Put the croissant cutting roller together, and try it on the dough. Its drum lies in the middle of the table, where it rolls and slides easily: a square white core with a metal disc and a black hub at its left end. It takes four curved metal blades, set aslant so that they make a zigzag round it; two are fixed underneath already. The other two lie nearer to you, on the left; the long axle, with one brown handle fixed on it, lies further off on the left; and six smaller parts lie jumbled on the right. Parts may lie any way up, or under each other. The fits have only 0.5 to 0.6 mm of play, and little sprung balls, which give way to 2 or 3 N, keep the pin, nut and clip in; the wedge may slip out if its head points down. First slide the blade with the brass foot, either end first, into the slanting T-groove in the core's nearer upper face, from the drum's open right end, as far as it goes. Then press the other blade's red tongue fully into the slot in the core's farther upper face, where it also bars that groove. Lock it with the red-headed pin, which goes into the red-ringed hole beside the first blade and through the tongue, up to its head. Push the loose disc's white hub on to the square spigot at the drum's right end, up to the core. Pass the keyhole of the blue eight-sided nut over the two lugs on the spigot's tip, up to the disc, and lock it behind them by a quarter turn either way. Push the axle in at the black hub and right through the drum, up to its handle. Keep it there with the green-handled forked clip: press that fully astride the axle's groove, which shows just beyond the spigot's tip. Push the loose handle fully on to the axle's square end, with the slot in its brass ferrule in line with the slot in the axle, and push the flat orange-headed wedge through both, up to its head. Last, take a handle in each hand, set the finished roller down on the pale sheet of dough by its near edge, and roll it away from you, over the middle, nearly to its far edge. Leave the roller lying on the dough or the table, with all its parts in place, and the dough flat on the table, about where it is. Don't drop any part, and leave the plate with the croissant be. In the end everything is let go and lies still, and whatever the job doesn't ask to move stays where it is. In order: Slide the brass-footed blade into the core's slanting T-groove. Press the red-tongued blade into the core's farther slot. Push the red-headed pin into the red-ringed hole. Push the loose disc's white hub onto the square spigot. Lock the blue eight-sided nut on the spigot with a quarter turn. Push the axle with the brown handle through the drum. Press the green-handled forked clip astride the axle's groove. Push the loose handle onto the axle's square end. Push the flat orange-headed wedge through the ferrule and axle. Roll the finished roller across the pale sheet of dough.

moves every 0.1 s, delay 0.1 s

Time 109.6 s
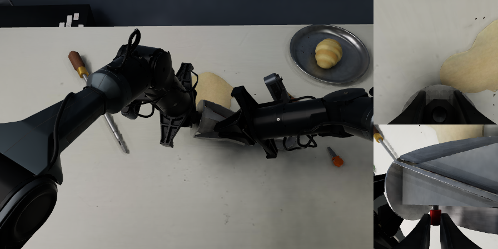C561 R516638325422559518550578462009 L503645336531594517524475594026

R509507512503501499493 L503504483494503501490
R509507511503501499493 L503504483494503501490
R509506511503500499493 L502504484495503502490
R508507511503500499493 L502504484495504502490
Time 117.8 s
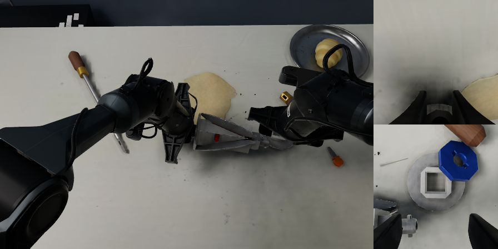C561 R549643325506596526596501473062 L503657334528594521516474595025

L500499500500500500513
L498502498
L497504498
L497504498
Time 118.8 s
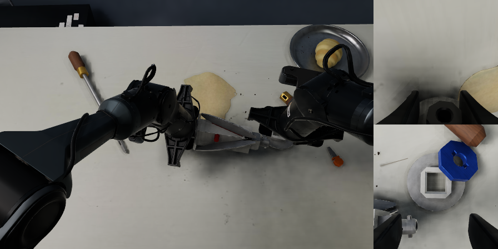C561 R549643325506596526596501473062 L505656333530592525516469594039

L508495504512500498500
L507495503509500498500
L506496503506501499500
L504497503504501499500
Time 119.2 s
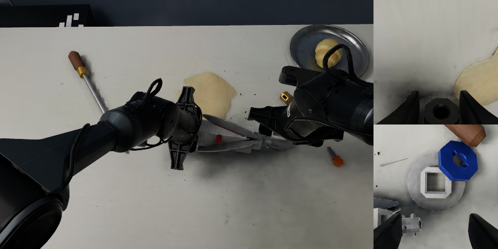C561 R549643325506596526596501473062 L506656333531589534515461591039

L503497502
L503497502
L503498502
L503498502
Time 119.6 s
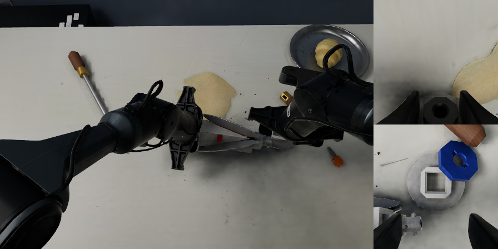C561 R549643325506596526596501473062 L506655333531588535515459590039

L502498501
hold
hold
hold
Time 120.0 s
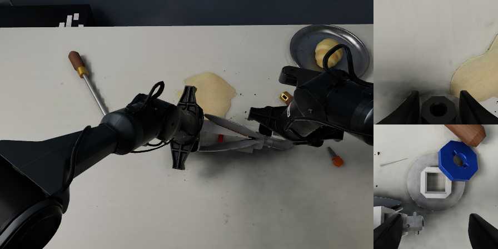C561 R549643325506596526596501473062 L507655334532588536515458589039

hold
L500499500
L499498499
L499498499500500500461
L499499499499500500461
L499500500499500500475
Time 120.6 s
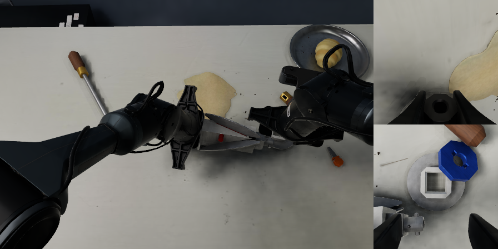C561 R549643325506596526596501473062 L507654334532588536515457589026

L499500500499500500475
L499500500499500501475
hold
hold
hold
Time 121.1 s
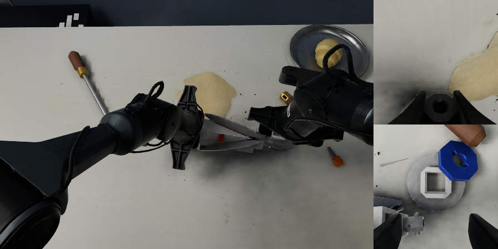C561 R549643325506596526596501473062 L507654333532588536515458589026

hold
hold
hold
hold
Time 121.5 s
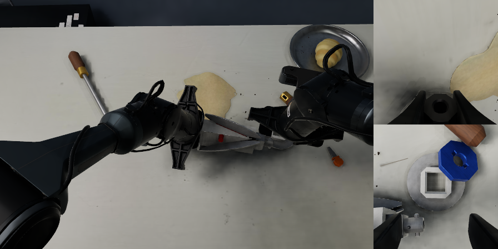C561 R549643325506596526596501473062 L507654333531588535516458590026

hold
L495495502
L490490502
L479487503
L469485505500500499490
L467483505495498492490
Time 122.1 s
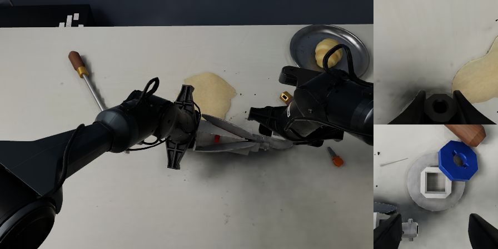C561 R549643325506596526596501473062 L503654333530589534518460590026

L471482505491496486490
L479481502488495479490
L484481500487495475490
L487483499488494471490
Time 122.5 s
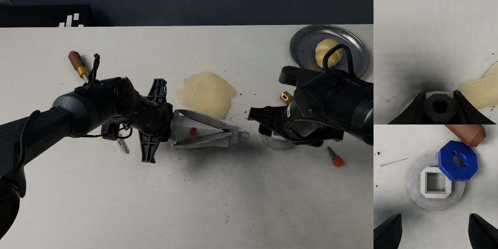C561 R549643325506596526596501473062 L493651333541588524511469594026

L487483498490494469490
L487483499493491466490
L488484498495490464490
L494487499497492474490
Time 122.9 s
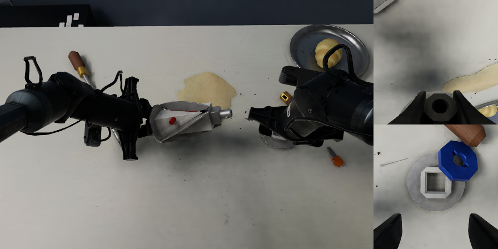C561 R549643325506596526596501473062 L486648333565574520495478597026

L500489500499495485490
L505489500499498492490
L507490498499500494490
L506491498499500494490
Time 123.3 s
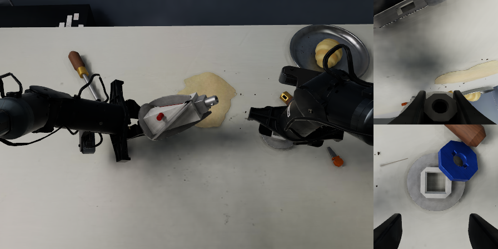C561 R549643325506596526596501473062 L484647334572565524486479597026

L506491498499500495490
L504492498499499496490
L502495499
L501496499
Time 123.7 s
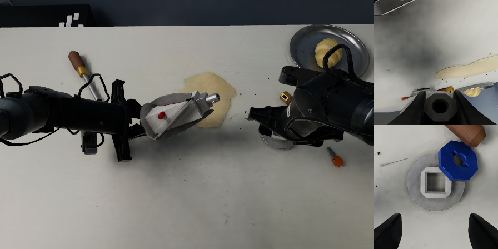C561 R549643325506596526596501473062 L485646333575562523485481597026

L501497500
L500497500
hold
hold
